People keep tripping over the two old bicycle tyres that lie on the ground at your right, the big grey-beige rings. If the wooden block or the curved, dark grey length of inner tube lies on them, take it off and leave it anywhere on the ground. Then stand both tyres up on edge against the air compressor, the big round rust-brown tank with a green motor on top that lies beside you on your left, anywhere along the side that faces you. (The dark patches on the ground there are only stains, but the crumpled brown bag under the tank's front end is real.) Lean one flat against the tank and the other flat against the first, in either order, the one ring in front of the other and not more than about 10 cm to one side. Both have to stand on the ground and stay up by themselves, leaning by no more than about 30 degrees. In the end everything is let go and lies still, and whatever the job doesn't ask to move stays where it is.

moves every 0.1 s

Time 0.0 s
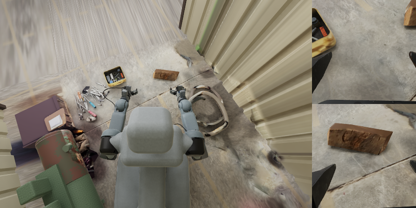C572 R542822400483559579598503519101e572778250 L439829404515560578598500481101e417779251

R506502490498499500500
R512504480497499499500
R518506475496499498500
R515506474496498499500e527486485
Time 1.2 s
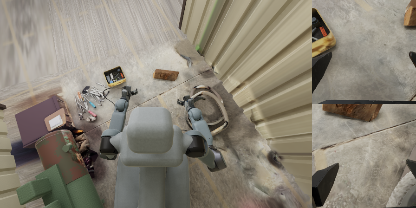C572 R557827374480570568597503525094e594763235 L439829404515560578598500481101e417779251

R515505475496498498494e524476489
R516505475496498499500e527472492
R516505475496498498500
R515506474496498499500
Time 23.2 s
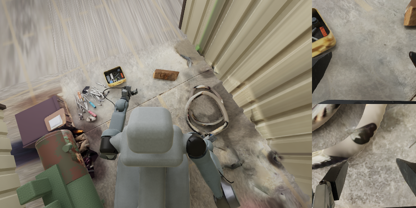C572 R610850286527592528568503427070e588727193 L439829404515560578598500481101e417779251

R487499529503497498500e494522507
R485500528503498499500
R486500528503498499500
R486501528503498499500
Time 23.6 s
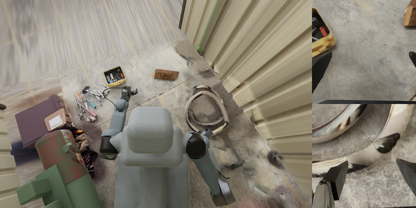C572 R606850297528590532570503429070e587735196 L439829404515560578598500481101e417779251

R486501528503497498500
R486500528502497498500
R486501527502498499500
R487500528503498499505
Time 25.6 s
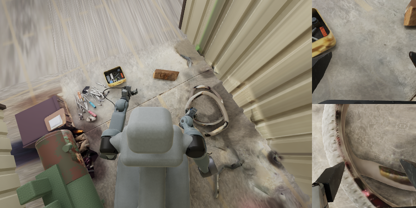C572 R583850351533579552582503443079e580768227 L439829404515560578598500481101e417779251

R487500528503498498500
R487501525502497498500
R489501521502498499500
R491501517502498499500e491508511
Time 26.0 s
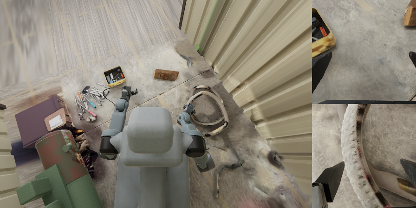C572 R580849360533577555584502446080e578772234 L439829404515560578598500481101e417779251

R494501510
R495501508
R495501509
R494500510501499499500
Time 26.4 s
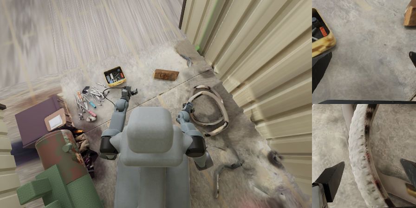C572 R578849363533576556584503446080e577773236 L439829404515560578598500481101e417779251

R495501508
R495501507
R495500508
R495500508501499499500
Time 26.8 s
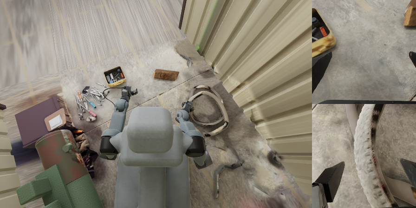C572 R577849366533576556585502447080e576774238 L439829404515560578598500481101e417779251

R497501505
R497501502
R498500501
R498500501
R498500501
R498500501
R498500501
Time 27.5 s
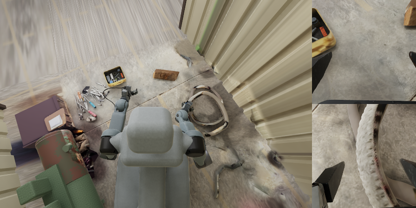C572 R577850367534575557585502448080e575775239 L439829404515560578598500481101e417779251

hold
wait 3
R503508507499501501500
R506515514
R510519516499501500500
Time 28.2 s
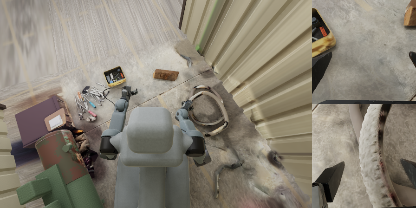C572 R578853371533575557585502447080e575776243 L439829404515560578598500481101e417779251

R511520514498502500500
R507513508
R505511507
R506512507
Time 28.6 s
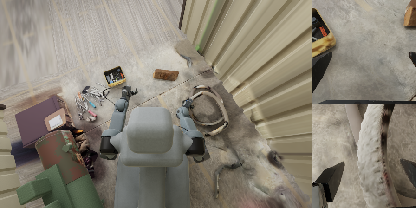C572 R580858374534576555584502446080e574777248 L439829404515560578598500481101e417779251

R507512508
R504507504e506499508
R503507503e506499507
R504506503
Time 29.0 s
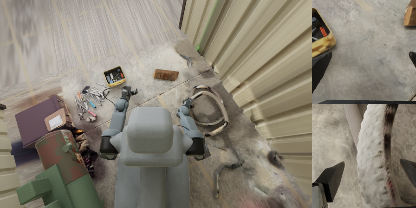C572 R582862377534576555584502446080e575777252 L439829404515560578598500481101e417779251

R505506504
R504506503
R504506503
R504506503
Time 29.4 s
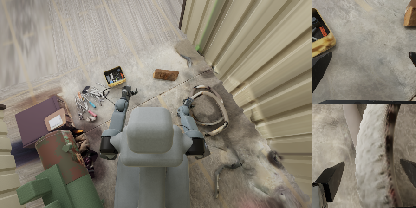C572 R583864379534576555584502446080e575777254 L439829404515560578598500481101e417779251

R503504503
R502502501500500500460
R501501500500500500460
R501501500500500500460
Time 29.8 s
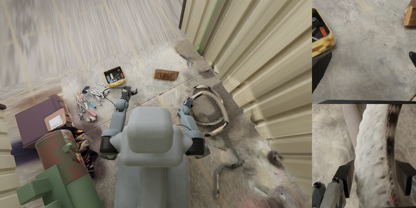C572 R584865379534576555584502446046e575778254 L439829404515560578598500481101e417779251

R501500499500500500460
R499500500500500500460
R499500500500500500460
R500500500500500500460
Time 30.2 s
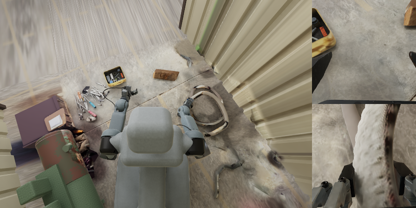C572 R584865379534576555584501446041e576777254 L439829404515560578598500481101e416779251

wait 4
R494486499501496503490 L492493498497502496500
R488472498502492505490 L484486496494505493500
R485462500504490506490 L473477500495505493500
R491472504504494503490 L484483502498502496500e448479510
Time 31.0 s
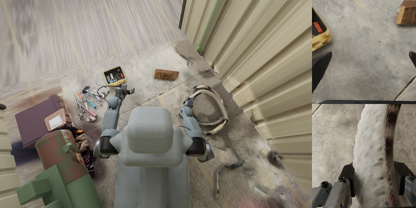C572 R579857377524577559588508454041e581775249 L435825403526564573596488476101e406776254

R490469501504491504490 L481484498495504495500e432463515
R483459497504486507490 L483480493491508488500
R478448498505483509490 L460471497491508491500
R475445500506483509490 L466473495490507490500e435432522
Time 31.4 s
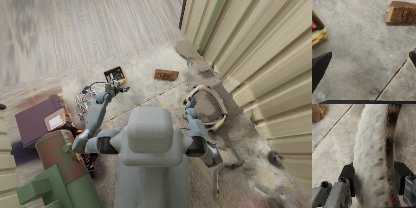C572 R571842375502576565594521473041e593766241 L427816400543567561590470469101e376754262

R475446499507484509490 L467474490489505492500e444428519
R474446499507483510490 L468472487489504493500
R474447499506483510490e539463499 L474470483490503494495
R477447499506484509490e539460504 L475468481490500496495
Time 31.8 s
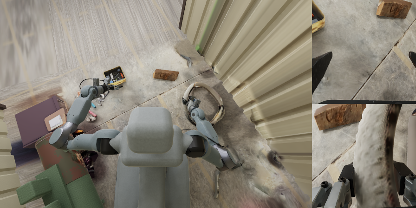C572 R560823372475569568593536497041e606753237 L417803394553570548585455471099e359726267

R477447499507484508490 L480464475489499498491e478421501
R477449498506484509490 L483461471489498500494e485420496
R478450498506484509490 L486460468490497502491
R479449499506484508490e526463513 L488460465489497502494
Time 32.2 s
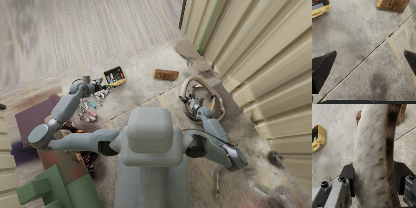C572 R549803370450558564584549522042e616740238 L408788382551576541585451483090e354694266

R478451498506484508490e525463517 L492458465488497502491
R478453498506485508490 L493456463487497502494e523391507
R477460498505487507490 L497473479493500503500e521429508
R478466499505489506490 L498499490497500501500
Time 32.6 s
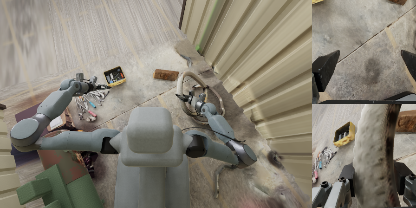C572 R541789367433549556573555540041e623731243 L404774372548581533587452491083e359663266

R486476501504493504490e509485514 L502506495
R484480500503494503490e508486514 L501501499e509480512
R479480498503493503490 Le513473516
R471479497504493505490 L500502498
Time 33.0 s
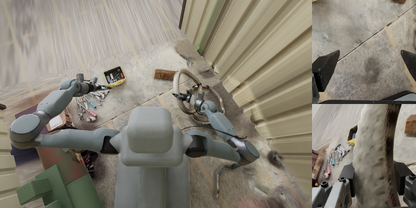C572 R534782366425543550565558549041e625728248 L405775371548581533587452492083e362657269

R471484497504494504490 L501502498
R471492496503496503490e498508510 Le514476517
R471495496502497502490e497508511 Le519469522
R470497496502497501490 L499502499
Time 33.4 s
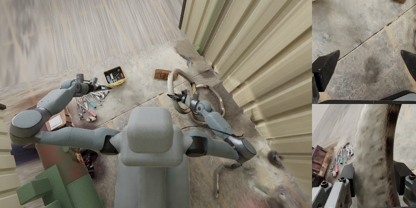C572 R521780363420539546560559554041e624732251 L405775371548581532587452492083e366651273

R470496497502498501490
R469496496502498502490 L501499501e517478520
R470496496502498502490 L501499502e521473523
R470497496502498502490e493513510 L498502498
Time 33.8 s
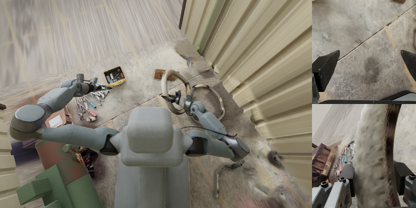C572 R509782361418538544557560556041e620741253 L405775371548581532587451492083e370646277

R470497496503498502490e494512512
R470496496503498502490 Le514485516
R470496497502498502490 L501499502e517482518
R470496497502498502490
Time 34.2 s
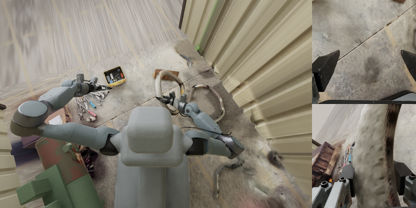C572 R498783359416536542555560558041e616747257 L405775371548581532587451492083e373643281

R470497496502498501490
R471497496502498501490e490513512
R470496496502498502490e490512513 Le513488513
R470496497503498502490 Le513488514
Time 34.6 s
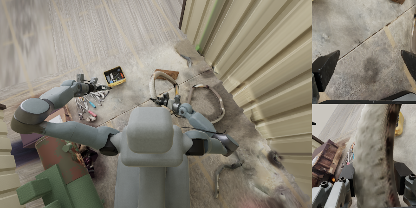C572 R486784357415534539552560560041e611753260 L405775371549581533587451492083e375641283

R471497497502498502490
R472498498
R472498497502499502490
R471498496502498502490e486512512
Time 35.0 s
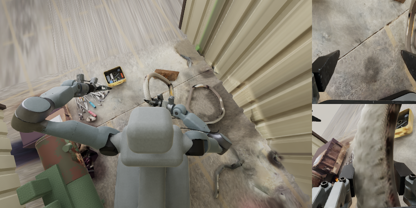C572 R475786354413533538550561562041e605760263 L405775371549581532587451492083e376640284

R471498497502498502490e487511514 Le509493509
R471498498502498502490 Le509493509
R471498497502499502490
R471498498502499502490
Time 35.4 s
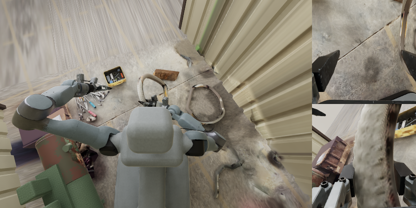C572 R463787352412531535547561564041e599765267 L405775371549581532587451492083e378639286

R471498498502499502490
R471497498502499502490
R472498497502498502490e483509512
R471498497502498502490e483509513 Le506495506
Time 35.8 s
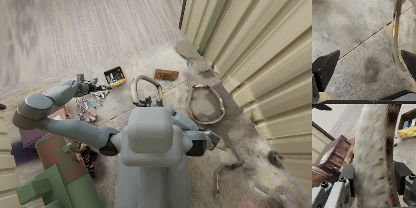C572 R451789350410529533544561566041e591770270 L405775371549581533587451492083e379638286

R472498499 Le506495506
R471498498502499502490
R471498497502498502490
R471498497501498502490
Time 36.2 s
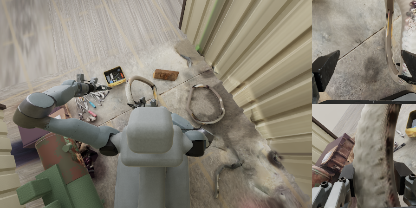C572 R442790348409528531542561567041e584773273 L405775371549581532587451492083e380638287

R471498497501499502490
R471498498502499502490
R471498498502498502490
R473497498502498502490
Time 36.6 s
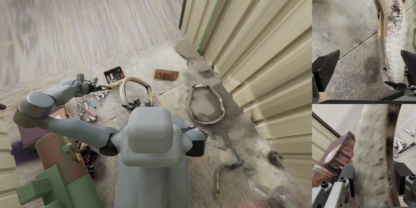C572 R430792346408526529539561569041e576777276 L405775371549581532587451492083e380637288

R477497499
R481497500 Le504497504
R489495502 Le504497504
R491494502502500502490e497499509
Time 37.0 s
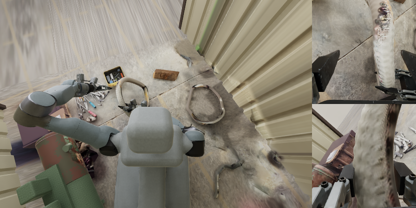C572 R422793344407525528538561569041e570778278 L405775371549581532587451492083e381637288

R491495503e497499511
R491495502
R491495502
R491493501501499502490
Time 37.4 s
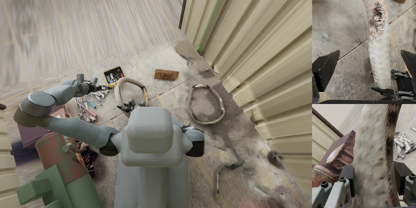C572 R419793344407525527537561570041e569778280 L405775371549581532587451492083e381637288

R491494502
R492494503
R494493502e499498510
R497493503e501497509
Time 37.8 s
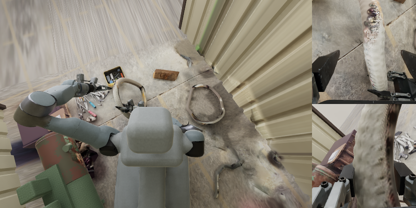C572 R417794343407524527536562570041e568778282 L405775371549581532587451492083e381637289

R499493504
R500494504
R500494504
R500494504
R500495503
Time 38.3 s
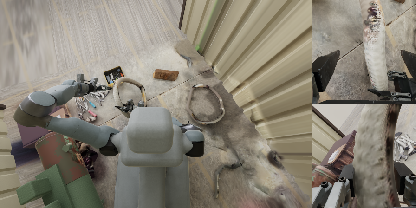C572 R417793344407524527536561570041e568778283 L405775371549581532587451492083e381637289

R500496502
R500497502
R500498501
hold
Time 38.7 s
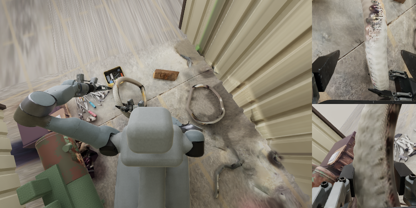C572 R417792344407524527536561571041e568778283 L405775371549581532587451492083e381637289

hold
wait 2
L508505502499500504500
L516511504499499507500
L524513504499500506500
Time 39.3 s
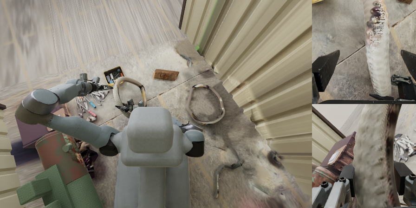C572 R417792344407523527536561571041e568778283 L407778373542584533590457493083e383636291

L523516502498500504500
L518518504
L515519504e493513513
L511519504e491515510
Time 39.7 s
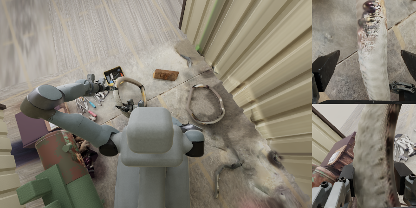C572 R417792344407523527536561571041e568778283 L413785374540586532591460494083e384638297

L508515506
L506511506
L503506504
L503505503
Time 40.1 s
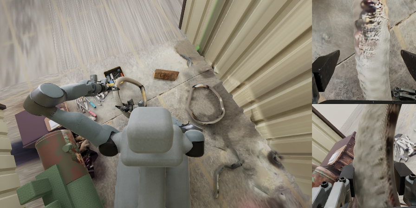C572 R417792344407523527536561571041e568778283 L415789375540586532591460494083e383642301

L503506504
L504507503
L503506503
L503506503
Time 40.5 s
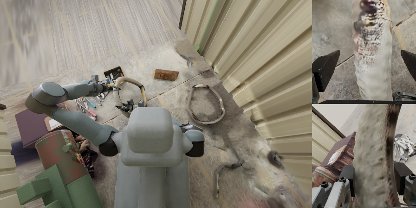C572 R417792344407523527536561571041e568778283 L417792376540586532591460494083e383643303

L503506503
L502504502500500501460
L501501502500500501460
L501499501500501500460e496502497
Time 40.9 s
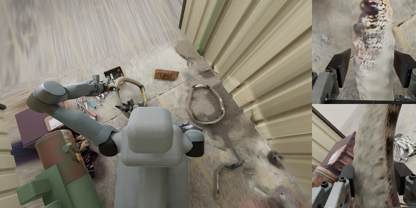C572 R417792344407523527536561571041e568778283 L417793377540586532592460494050e383644304

L501500500500500500460e495503496
L499500500500500500460
L499500501501500500460
L499500501501500500460
